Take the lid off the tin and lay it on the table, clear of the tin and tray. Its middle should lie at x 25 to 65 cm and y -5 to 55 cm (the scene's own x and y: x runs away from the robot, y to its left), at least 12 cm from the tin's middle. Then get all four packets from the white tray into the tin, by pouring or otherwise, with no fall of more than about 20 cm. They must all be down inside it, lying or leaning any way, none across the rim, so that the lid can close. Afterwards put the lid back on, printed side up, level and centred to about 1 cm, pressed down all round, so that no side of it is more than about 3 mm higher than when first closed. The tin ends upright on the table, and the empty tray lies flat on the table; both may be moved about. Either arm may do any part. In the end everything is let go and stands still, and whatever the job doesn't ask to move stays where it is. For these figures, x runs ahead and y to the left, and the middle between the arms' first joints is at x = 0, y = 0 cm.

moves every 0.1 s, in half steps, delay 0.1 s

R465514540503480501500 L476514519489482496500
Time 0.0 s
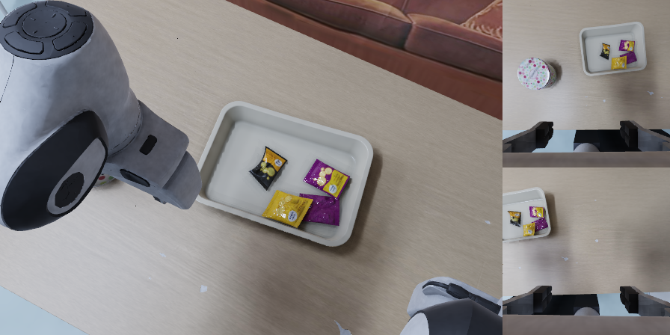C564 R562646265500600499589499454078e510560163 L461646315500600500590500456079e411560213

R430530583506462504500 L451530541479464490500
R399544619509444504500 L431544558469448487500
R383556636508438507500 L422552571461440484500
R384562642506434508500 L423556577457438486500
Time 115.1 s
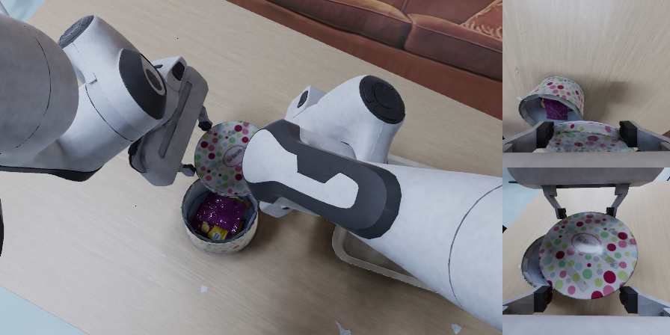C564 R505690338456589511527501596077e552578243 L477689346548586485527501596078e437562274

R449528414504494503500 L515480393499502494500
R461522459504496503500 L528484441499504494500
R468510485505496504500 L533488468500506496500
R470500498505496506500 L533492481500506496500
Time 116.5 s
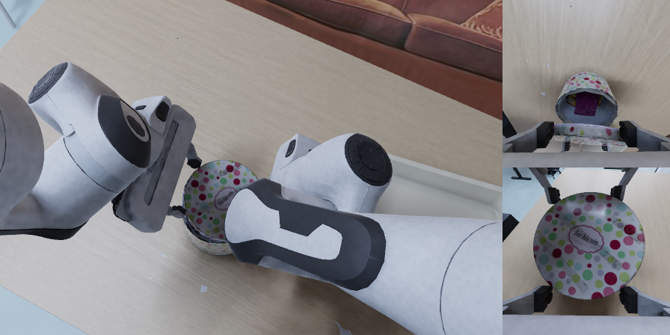C564 R503697323457590511525501597077e552574239 L475688330551585487524501597077e433557263

R446518505504496507500 L508524489499508498500
R437506509503496505500 L497516495499508498500
R431500515503496505500 L492510497498506496500
R436496515503496505500 L497518499498506496500
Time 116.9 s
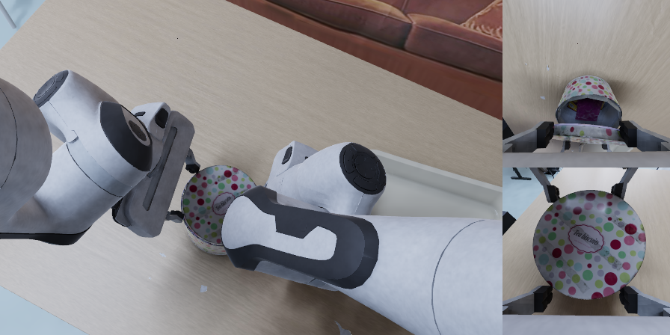C564 R501700323457590511525500597077e552575241 L473691330550586487525500597077e434557265

R444496513503496505500 L505528497496508497500
R451496509501498506500 L513540495495508496500
R455496509501498506500 L520548494495508496500
R458498510502498508500 L525548496495508496500
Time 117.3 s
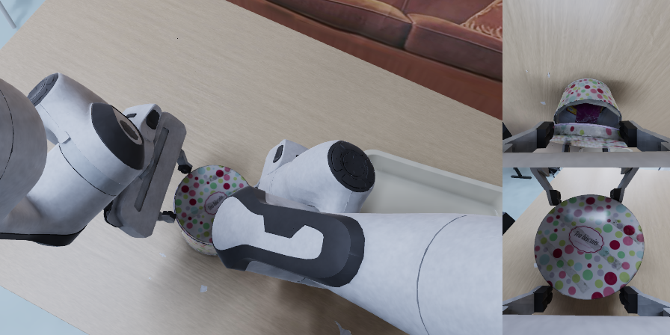C564 R498700323458590511525500597077e550576242 L470693330550586488524500597077e434558266

R460502509502498508500 L527548495495508496500
R460500509502498508500 L531536495495508496500
R461500511504498507500 L531526495495508496500
R461500511504498507500 L533516494495508496500
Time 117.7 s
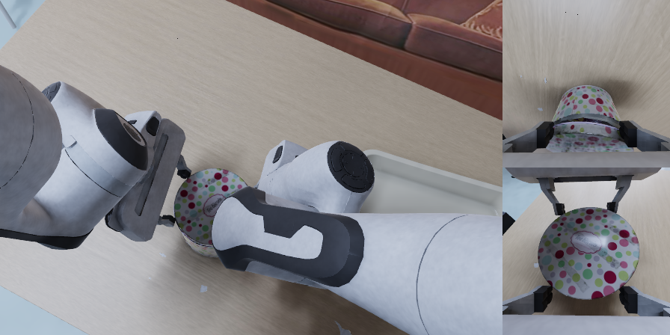C564 R498700323457590510525500597077e550576242 L469698330550586487524500597077e436560270

R461498511504498507500 L534512496497508495500
R461498511503498505500 L534508496497508495500
R463498510503498505500 L534508496497508495500
R463498510503498505500 L534508496497508495500
R463498510504498507500 L534506496497508495500
R479500506503498505514 L518508500498506496514
R496502502502500504500 L501510502499506498500
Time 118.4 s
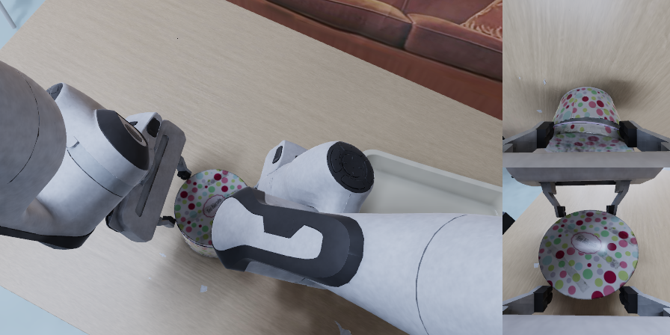C564 R498700323457590511525500597077e550576242 L469699330550586487524501597077e436560271

R512502496 L485510505502504499500
R528504493503500501500 L469512509
R525484492505500513500 L471490510497502486500
R516464492509498527500 L479468506494502470500
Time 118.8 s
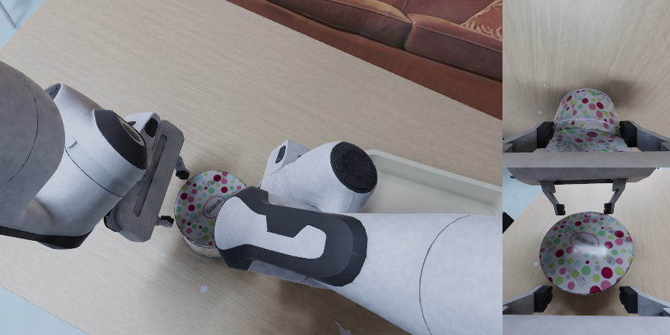C564 R500700323457590511526500597077e552576241 L468699331550586487524500597077e436560272

R504446491511498539500 L488446504488504454500
R498438492512496546500 L496430506489504447500
R470458498509496536495 L524442503494502458495
R442478505506496526495 L550462497498502474495
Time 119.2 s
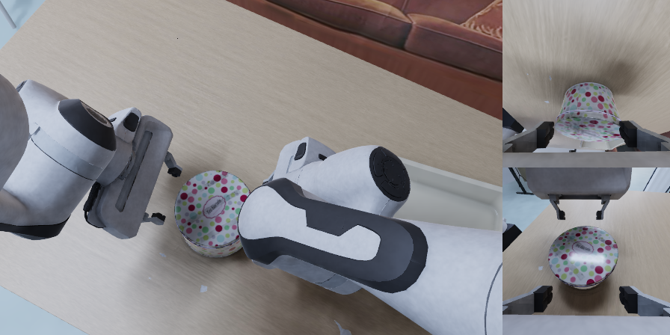C564 R502693323446583516527499596076e561577236 L466694330564574482524502597076e432560271

R423502508502494517495 L567490491500504487495
R419514512504496512495 L573508485500504491495
R440522515502498508495 L554520488502504495495
R466530513501500506500 L530532494
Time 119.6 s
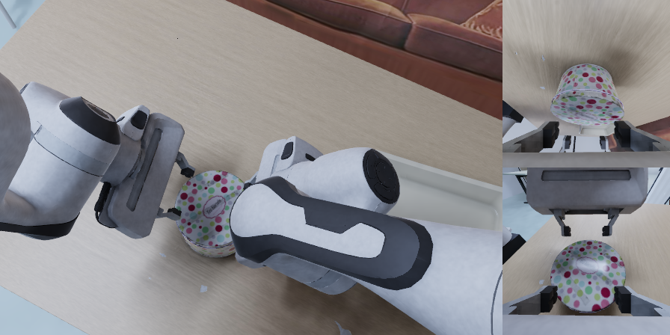C564 R493692324441579516524499597063e564580238 L474691329570569482524501597062e433559271

R487530509501502506500 L511536499502504499505
R496528509501502506500 L504536503
R498528505 L498542501501504502500
R498528501 L495548498499504503500
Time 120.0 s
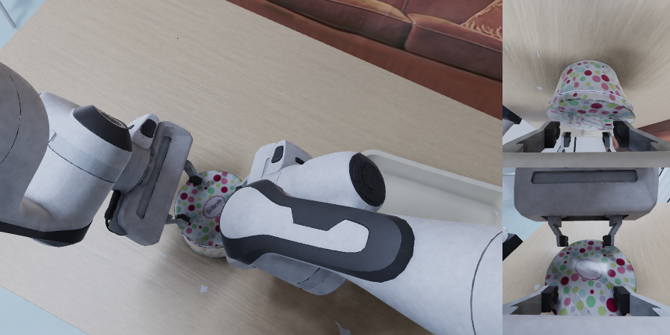C564 R491696324440579515525500597063e563583242 L476694327570569482524501597063e434560273

R495528496500498504500 L494554496498504505500
R498532492 L489564492497506508500
R499534489 L487570488496506509500
R500538487499496503500 L485584483493506513500
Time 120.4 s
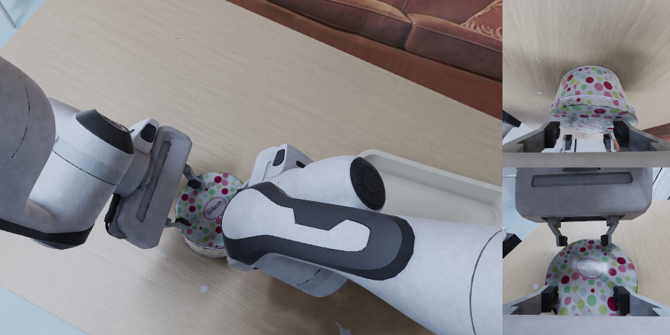C564 R491698324440578515526501597063e564584242 L475697327569570482525500597063e435561275

R503548480497496504500 L486580485493506513500
R504558473496496505500 L486576485493506513500
R506568468493496504500 L486574487494506510500
R508580462491496505500 L487570488494504510500
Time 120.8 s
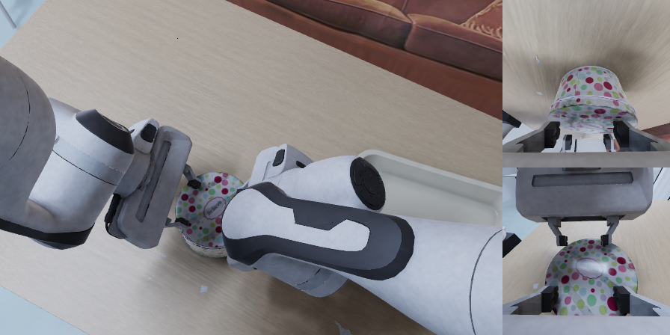C564 R491698324440578515525501597063e564584242 L475697327569570482525500597063e435561275

R507580461491496505500 L487570488494504510500
R507578461491496505500 L487570488494504510500
R507578461491496505500 L489570488494504510500
R507578461491496505500 L489570488494504510500
R507578461491496505500 L487570488494504510500
R507578461491496505500 L487570488494504510500
R507578461491496505500 L489570488494504510500
R507578461491496505500 L487570488494504510500
R505558470493498504500 L491552491495504507500
R503536480495498503500 L495534494496502506500
R502516490498500501500 L496514497499502503500
R498494501 L500496500500500500500
R498474501 L499476498
R500454500 L499456498
R527410495501500502514 L471412515499500498516
R555372490502498504514 L444372526498502496516
